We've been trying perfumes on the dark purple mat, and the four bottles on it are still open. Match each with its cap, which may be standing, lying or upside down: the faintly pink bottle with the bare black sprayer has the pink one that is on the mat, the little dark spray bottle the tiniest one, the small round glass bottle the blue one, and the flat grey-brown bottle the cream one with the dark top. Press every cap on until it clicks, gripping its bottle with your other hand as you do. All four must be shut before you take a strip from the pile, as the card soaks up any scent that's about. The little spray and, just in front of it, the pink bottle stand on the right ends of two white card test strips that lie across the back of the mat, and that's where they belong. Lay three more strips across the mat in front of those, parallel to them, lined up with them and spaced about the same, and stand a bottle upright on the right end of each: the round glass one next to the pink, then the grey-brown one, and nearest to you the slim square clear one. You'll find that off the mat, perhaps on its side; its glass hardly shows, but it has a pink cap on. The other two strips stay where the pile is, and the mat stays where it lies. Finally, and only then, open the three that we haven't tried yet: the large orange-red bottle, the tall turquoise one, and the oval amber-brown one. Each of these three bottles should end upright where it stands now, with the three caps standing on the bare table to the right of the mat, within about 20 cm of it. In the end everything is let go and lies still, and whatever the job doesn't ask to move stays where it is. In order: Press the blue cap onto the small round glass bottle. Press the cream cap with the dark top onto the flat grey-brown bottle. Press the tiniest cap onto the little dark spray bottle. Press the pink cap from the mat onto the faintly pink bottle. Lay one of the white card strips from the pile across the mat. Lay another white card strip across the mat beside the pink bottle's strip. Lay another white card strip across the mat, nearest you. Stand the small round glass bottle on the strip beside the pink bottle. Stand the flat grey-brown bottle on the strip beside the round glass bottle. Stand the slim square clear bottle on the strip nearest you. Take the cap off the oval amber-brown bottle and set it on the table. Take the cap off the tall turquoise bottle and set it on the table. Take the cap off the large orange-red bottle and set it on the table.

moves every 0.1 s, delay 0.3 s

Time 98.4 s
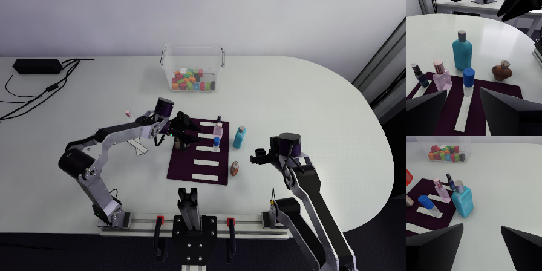C559 R552679343489571570599500516050 L491688362581558513515502401044

L453528503501488496500
L468538501500489497500
L483535498498493498500
L492528496497496499500
L497515498
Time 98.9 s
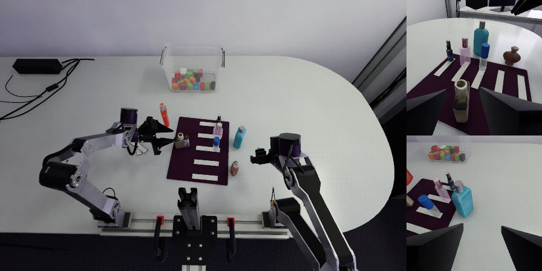C559 R552679343489571570599500516050 L465694365581551529532504405044

L498507498
L498502499
hold
hold
hold
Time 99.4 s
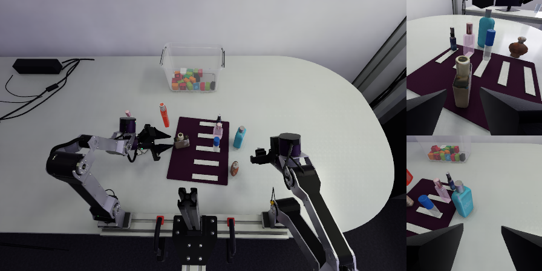C559 R552679343489571570599500516050 L462702364580551532536502407044

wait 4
L505503501500503499500
L509505504500506499500
L515509507500510500500
L520510510500513501500
L521512509499510501500
L521511507499505500500
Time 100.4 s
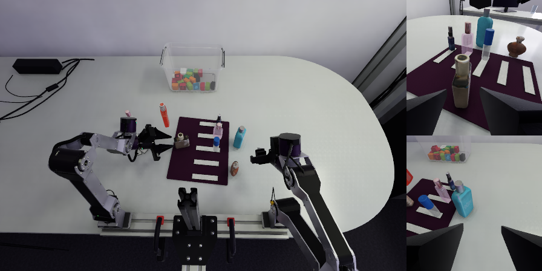C559 R552679343489571570599500516050 L463704364582550528532501405044

L518509504
L515507502
L509504502500501500460
L505501502501501500460
L502500502501500500470
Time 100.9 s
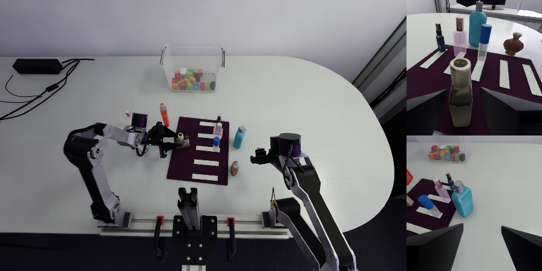C559 R552679343489571570599500516050 L472708367585550519522500402044

L502500501500500500477
L502500501500500500477
L502500501500500500477
L502492501
L502485501
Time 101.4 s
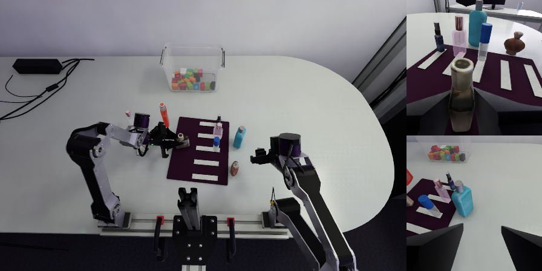C559 R552679343489571570599500516050 L473709367585550518521500402025

L501481501
L501479503
L501483505503500499490
L501489504503500499490
L501493503
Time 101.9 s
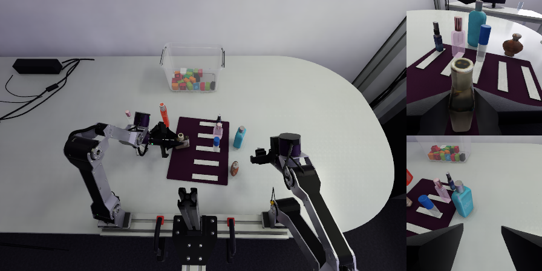C559 R552679343489571570599500516050 L473707366584552517521498402025

L501494502
L500494502
L500494502
L500495502
L500497501
L500498501
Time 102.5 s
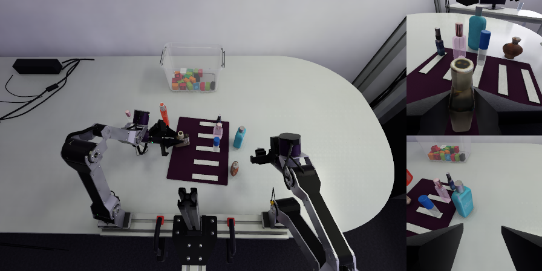C559 R552679343489571570599500516050 L473704367584551518521499402025

hold
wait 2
L508499495500502500490
L515499490500504500490
L530499480500508500490
L541499473500510501490
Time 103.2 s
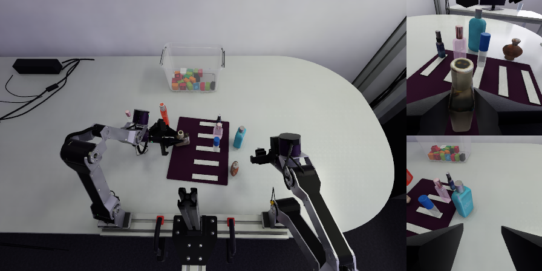C559 R552679343489571570599500516050 L473703367584550518521500402025

L551499464500513501490
L556499460500515501490
L554498462501514500490
L551499466501513500490
L536505475500510501490
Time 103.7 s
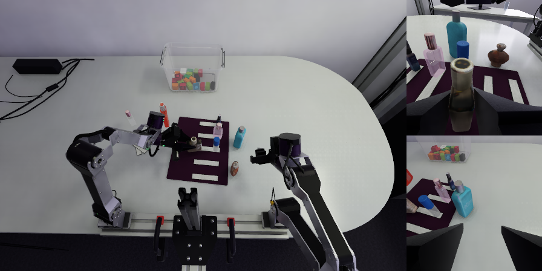C559 R552679343489571570599500516050 L489702357586551507508500400025

L525510482500507501490
L512517491
L504520496
L500520498
L498519498
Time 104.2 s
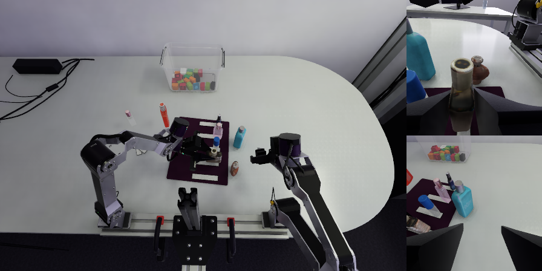C559 R552679343489571570599500516050 L507702345586550493492501400025

L498514498
L498509498
L499505499
L499504499
L499504499
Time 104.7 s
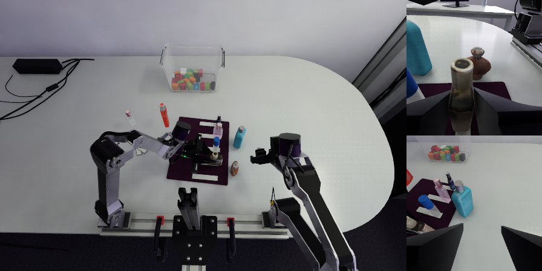C559 R552679343489571570599500516050 L508708345586550493491501400025

L499504499
L499503499
L499503499
L499502499
L499502499
L500501499499500500522
L500501499499500500522
L500501500500500500518
hold
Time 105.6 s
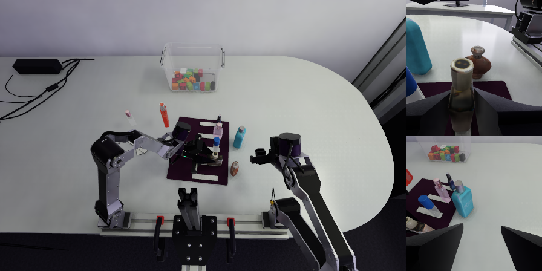C559 R552679343489571570599500516050 L508708345586550493492501400026

hold
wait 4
R491500505501498500500 L494492500
R482501510501497501500 L489484501
R464503519502492502500 L478467507501499500500
R450506525503489502500 L469455513502497499500
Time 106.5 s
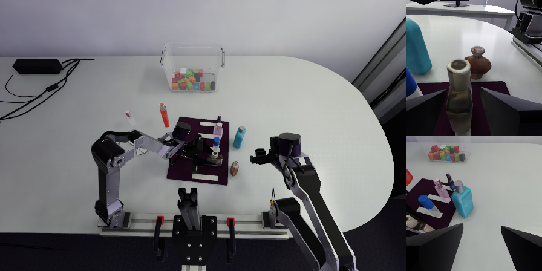C559 R552679344489571570599500516050 L508708345586550493491501400045

R439509529503486502500 L460447522502494498500
R434512530502485501500 L455445527503492498500
R434513531502486501500 L452446531503490498500
R433514531502486501500 L451445533503490498500
R434515531502487501500 L447453534503491499500
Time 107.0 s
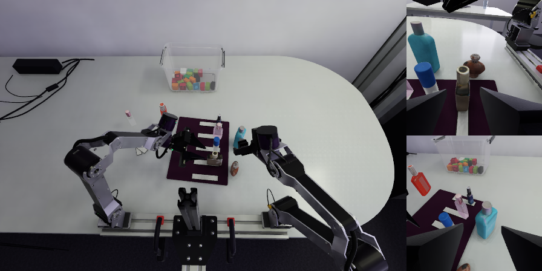C559 R533678355476563574596502528050 L495694347585552494494498400045

R434516532502487500500 L444459535503490499500
R434516532502486500500 L439471537502489499500
R434515532503486501500 L436480537502490499500
R435515533503487501500 L434490538500490500500
R434515533503487501500 L434498538498489500500
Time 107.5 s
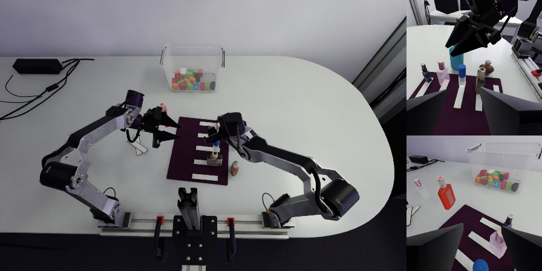C559 R503679372459555573588503548050 L471675360586551505506500400045

R434515533504487501500 L433500538499489499500
R434515533504487502500 L433501537499490499500
R440515530503488502500 L432501537498490500500
R446514527503489501500 L432502537499490500500
R461512519502492500500 L435513535500490500500
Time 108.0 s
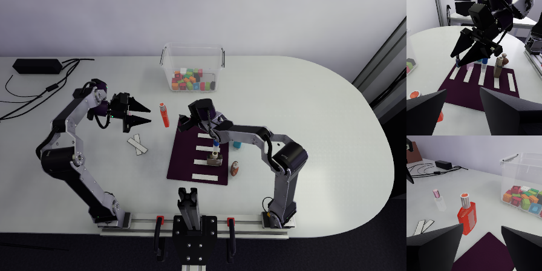C559 R473681388442547566576501565050 L442671376585551517518502402045

R474510511501495500500 L438524533499490499500
R487509504 L451544525498490499500
R494506500 L463558518498490499500
R497504498 L478560509498492499500
R497502497 L487557503498494499500
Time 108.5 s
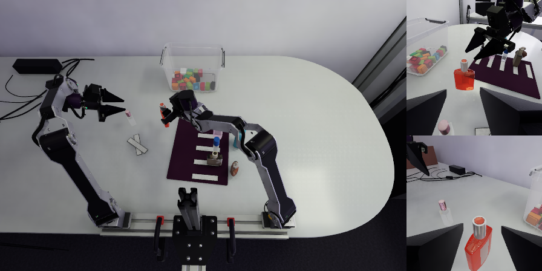C559 R455683398433542561567500574050 L414676391581550529532502405045

R497502497 L493541500498496499500
R497502497 L496527499498497499500
R498502498 L498512499
L499503500
hold
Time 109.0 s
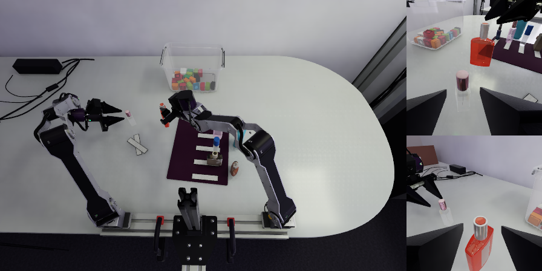C559 R454684398432542560567500575050 L405699396578551537542501409045

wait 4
L504503503
L510507505500499500500
L516511506
L520513505500500500500
L517511504
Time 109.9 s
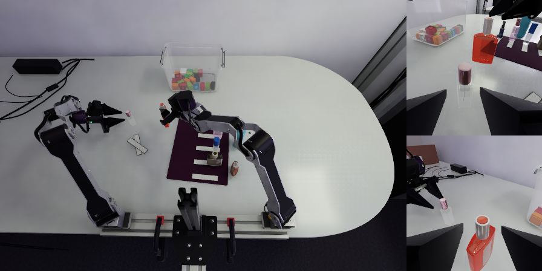C559 R454685398432543560566500575050 L405702397577551538544501410045

L514509502
L509505501500501500460
L505502500500501500460
L503501499499500500470
L502501500500500500476
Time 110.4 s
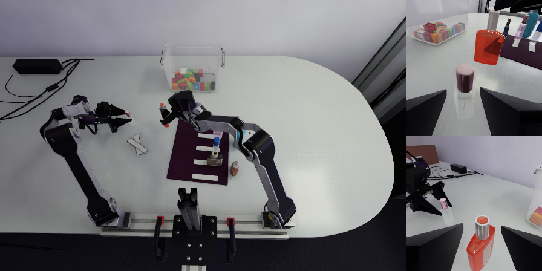C559 R454685398432543560566500575050 L411706399577550540545501411038

L502501499500501500476
L502501499500501500476
L501493500
L501486500
L501483500
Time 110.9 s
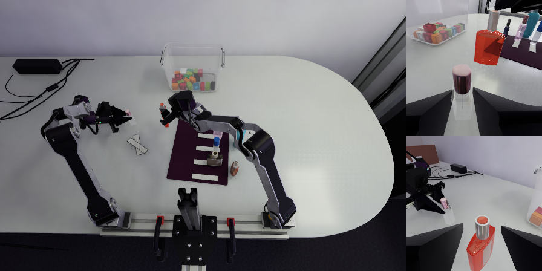C559 R454685398432543560566500575050 L411706400577550540545501411025

L499481502
L499486503
L499492503
L499496502
L499497501
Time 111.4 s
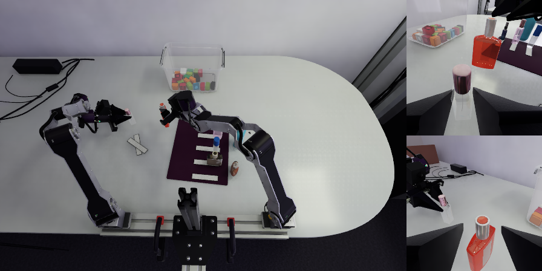C559 R454685398432543560566500575050 L412703399577550539545499411025

L500497501
L500497501
L499497501
L500498501
hold
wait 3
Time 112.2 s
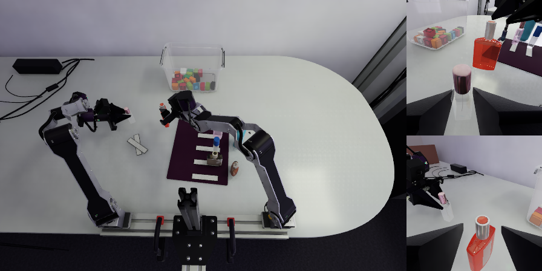C559 R454685398432543560566500575050 L412701399577550539545501411025

R504491497 L507495495
R508483493 L514490490499501500490
R522474487500502500500 L528479479499503500490
R533469483499505500500 L538472471500504500490
R550477479497510499500 L547465465501504500490
R563486479496514499500 L551463462501505501490
R570493478495515497500 L554466459501506501490
R571495477495515497500 L556471458502506501490
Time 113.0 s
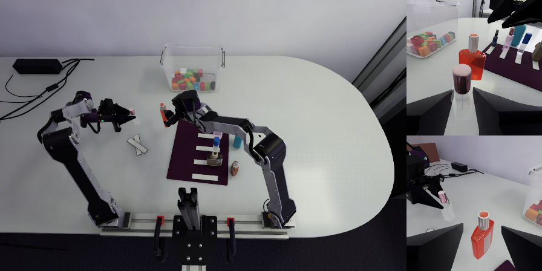C559 R461679391434546560567500574050 L422693391578550536542499409025

R571493477496515498500 L558481456502505501490
R571493476496516498500 L560487453502506501490
R572494476495516498500 L561493451502507501490
R571493476496516498500 L561496451502507500490
R571493477496516498500 L561499451502507500490
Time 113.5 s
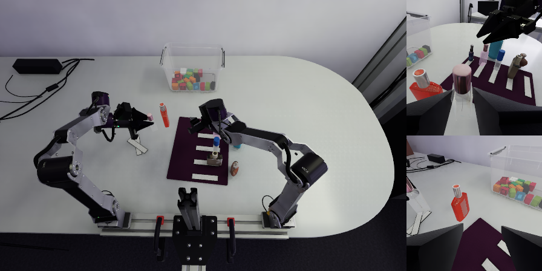C559 R491679380452556567582502557050 L447681374580551531537499407025

R571493477496516498500 L561500450502508500490
R571494477496517498500 L561500450501508500490
R571494477497517498500 L561499450501508500490
R564494479498515498500 L560501450501509500490
R558494481498514499500 L560503450501509499490
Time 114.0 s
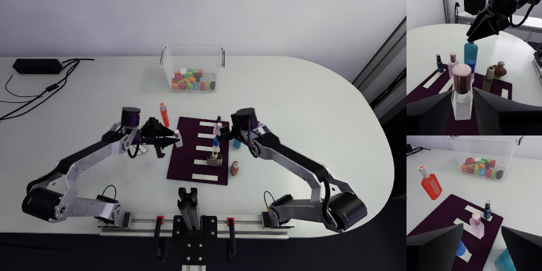C559 R523680368471566569593501537050 L475680354582551527531500405025

R542495487499511499500 L550520457500508500490
R529496493500508499500 L540537463499508501490
R514498497501504500500 L525556473498506503490
R507499499 L515564481498505503490
R503499499 L505556489497502504490
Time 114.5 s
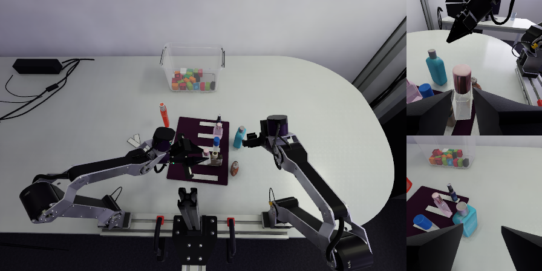C559 R547679359488571569598499518050 L501681335586548521522502403025

R503499500 L498545494496500505490
R502500500 L497529498497499503490
R502500500 L498521499
L498513500
L498508499
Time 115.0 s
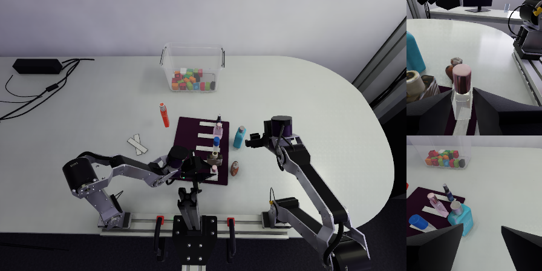C559 R550679358489571570599500516050 L507701329585550515517502401025

L498504500
L499503500
L499502500
L499502500
L499502500
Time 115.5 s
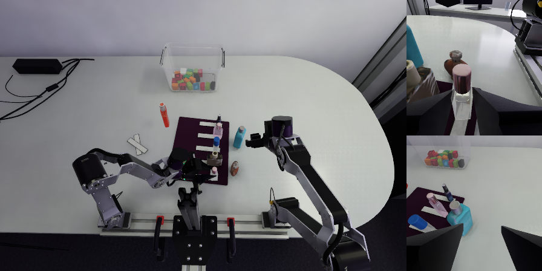C559 R550679358489571570599500516050 L507704329585550515517501401025

hold
hold
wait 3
R504502495501496501538 L500500500500500500521
R508504490502493502538 L500500500500500500521
R518508480504488504524 L500500500500500500518
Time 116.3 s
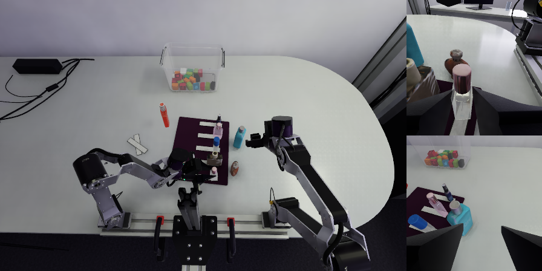C559 R550679358489571570599500516050 L507705329585550515518501402025

R525511473507484505506
R528519468508484507500 L494492499
R525525465507483508500 L489484499
R514534464506481509500 L488465499501502504507
R504540464504480511500 L488451500501503507507
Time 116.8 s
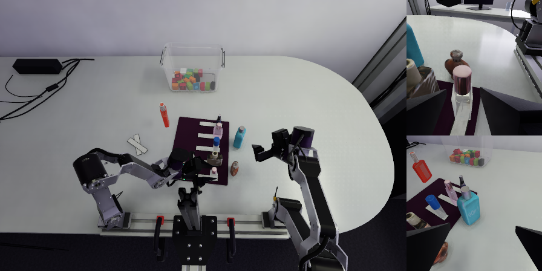C559 R553682350466565568590502543087 L506705329585550515518501402045

R491543470499482514500 L508447508502504508500
R478540476500479515500 L524454514503506510500
R464537484502475515500 L541477518502507516500
R454535489503471515500 L552495519500508520500
R450530495503471513500 L550513516499509520500
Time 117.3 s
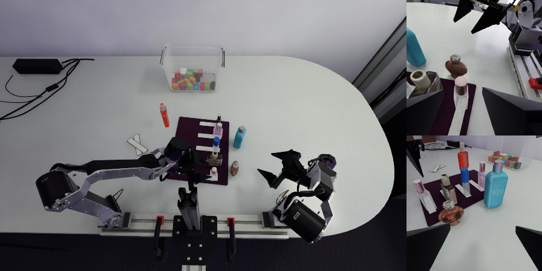C559 R554696336437552557566497575087 L503692328577564510514500401052

R450526498502472511500 L544524514498508519500
R462518498500479507500 L529524509498505514500
R476511497499487504500 L519519505499504509500
R488505498499494502500 L508510502500502505500
R495502499 L504504501
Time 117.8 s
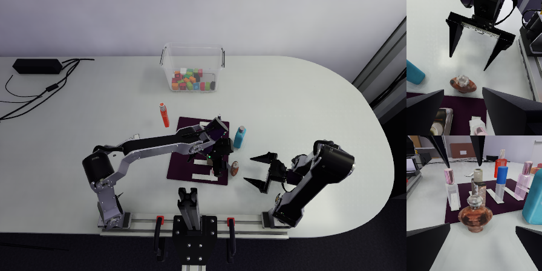C559 R538707335413537533535498594087 L522692336555583503502502400052

hold
hold
hold
R493503503 L503506500
R487506505500498500500 L505513499
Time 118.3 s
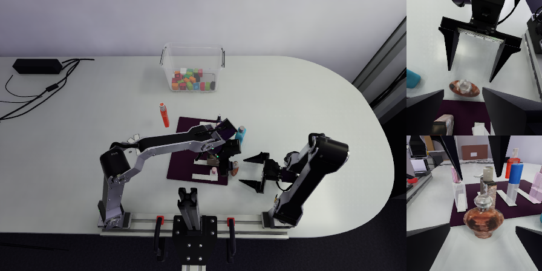C559 R534709334410536526528500596087 L525696337550586502500502400052

R482508504502496500500 L507521499
R479509502501496500500 L508524498
R482508500500497500500 L505523498
R485507498 L503520498
R492504497500498500460 L502511499499500501460
R496503496500499500460 L500505499499500500460
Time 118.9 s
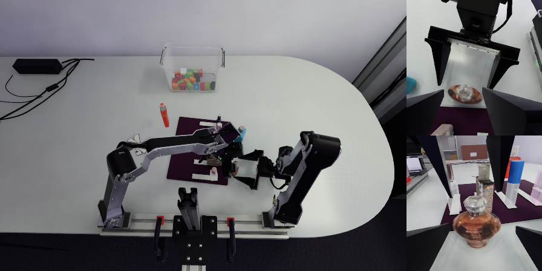C559 R528712338410535526527499596087 L528702337551586502499503400052

R499502498499500500460 L500502499499500500462
R500502499499500499460 L500501498499500500480
R500502499499500499460 L500500498499500500480
R500502498499500499460 L500501498499500500480
R500503499 L504494499500501498490
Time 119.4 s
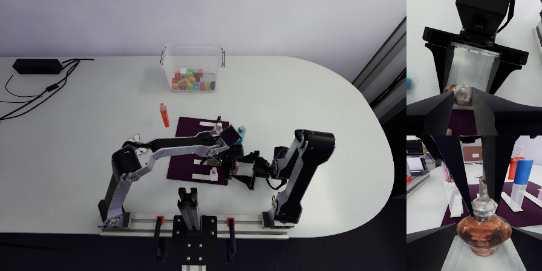C559 R525712338409534525526499597067 L529706337550587503500503400021

R501505498499500498490 L507488501501501496490
R502508498498501496490 L509484501502501494490
R503511497496501495490 L512479503502501492490
R503513497496501494490 L515472504503501491490
R504514496495502493490 L518466505504501489490
R504515496495502493490 L520463506505502488490
R505516496495502493490 L522459507505502486490
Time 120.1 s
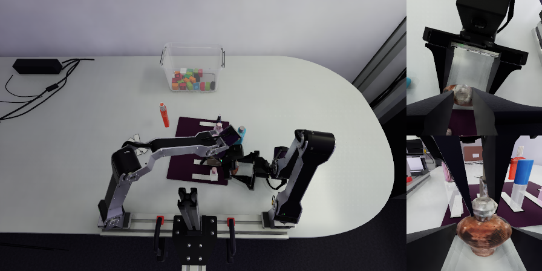C559 R525712338409534524526499597067 L529705337550587502500502400021

R505516496495502493490 L522460507505502487490
R504515496495502493490 L522460506506501487490
R504515496495502493490 L518460505505501490490
R505516496495502493490 L514459503504501492490
R503511497497501495490 L508459501502501495490
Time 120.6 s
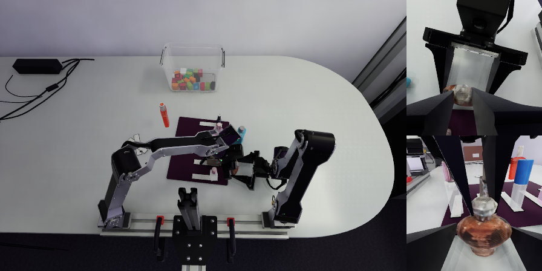C559 R525712338409534525526499597067 L529705337550586502500502400021

R503506500498501497490 L504459501501500498490
R502504501499501498490 L503466500501500498490
R501501502500501499490 L498486500500500501490
R501501501 L495498500
R502502501 L497500501
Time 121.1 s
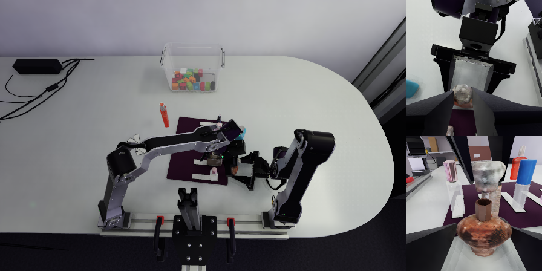C559 R525712337409534523525499597067 L530695337552586502499502400021

R502502501 L499498502
R502502501 L500498502
R502502501 L500499502
R501501501 L499499502
L499499502
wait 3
R501501500500500500521
R501501500500500500521
R500500500500500500517
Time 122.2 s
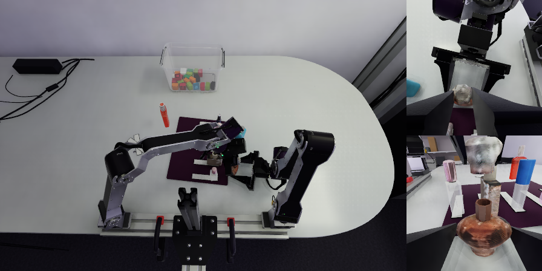C559 R525712337409534524525499597067 L529693336550586501499501400021

R499497500
R499497500
R499498500
hold
hold
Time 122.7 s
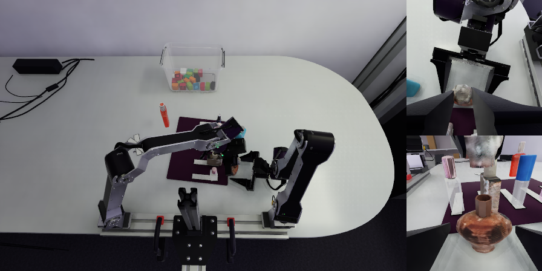C559 R525714337410536524526500597087 L529693336550586501499501400021

hold
R510497498
R520494495
R537487498496503498463
R548483501494506496463
R550479509486509487476
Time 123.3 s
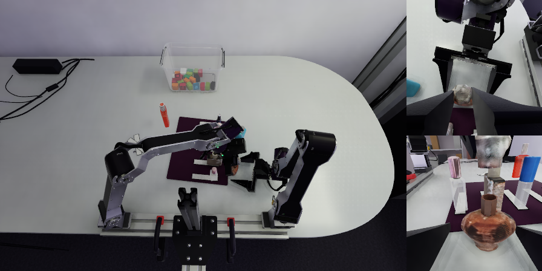C559 R527713335409535522523499597087 L529693336550586501499501400021

R548476516480513481495
R544476528485516478500 L502493499
R539481529488517476500 L503486499
R539487529490521477500 L512492497501500500490
R538491530492523479500 L519502495
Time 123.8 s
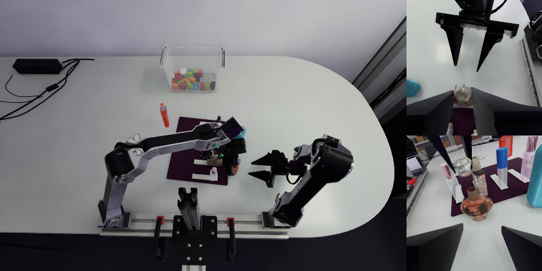C559 R545707337419555521536519591051 L529693336550587501499501400021

R538494530496526482500 L530521488500500501490
R537494530498528483500 L536537485499501503490
R537492528501530486500 L542546482500501504490
R535490528504530487500 L544549481500501504490
R534483524507531490500 L537545483500502503490
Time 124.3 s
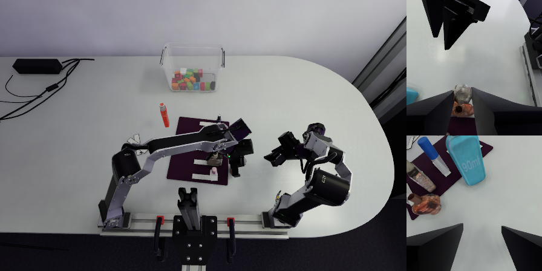C559 R564704350455583534577517561051 L536694334549587502500502400021

R532476522509531492500 L528541487
R531466519511532494500 L515533494
R528459517514530496500 L507525498
R524456516515527496500 L501518500
R522458514514524497500 L501514500
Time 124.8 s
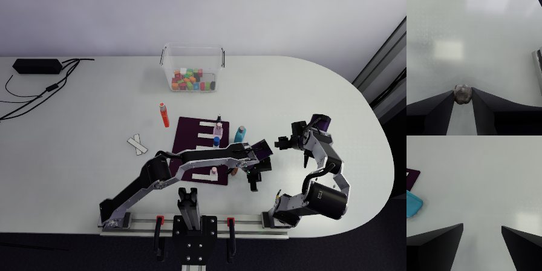C559 R582697362495584554600501508051 L552712327546589501498502400021

R514469510510516498500 L500509500
R509479507506510498500 L499506500
R503490503503504498500 L499504501
R500496501 L500502501
L500502500
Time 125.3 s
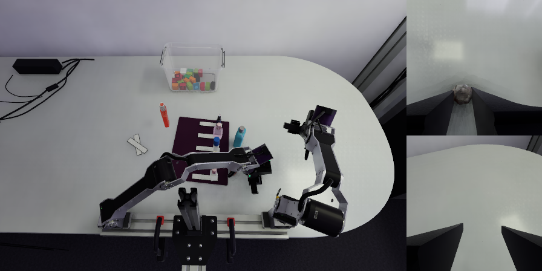C559 R593681367523573565594500466051 L553718327546589501498502400021

hold
hold
hold
hold
hold
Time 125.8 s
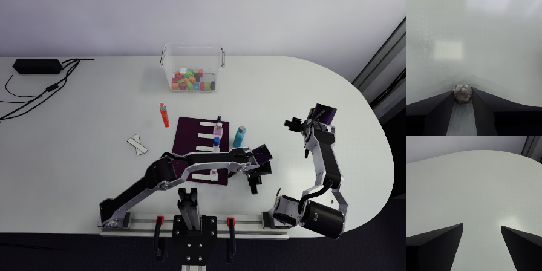C559 R594679368525571566593500464051 L553719327546589501498502400021

hold
L500500500500499500522
L500500500500500500522
L500500500500500500518
hold
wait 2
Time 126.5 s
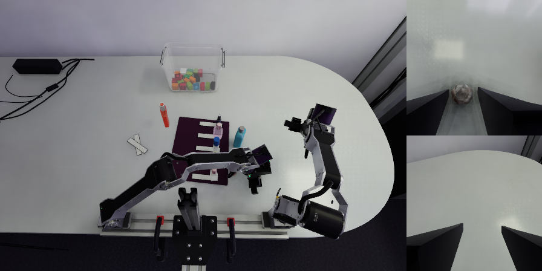C559 R594679368526571566593500464051 L553719327546589502499502400040

hold
R495502500501496501528
R490504500502492501528
R479507500504484502516 L495491501
R472510499505478503500 L489483501
R469513497506474503500 L485462504500499499506
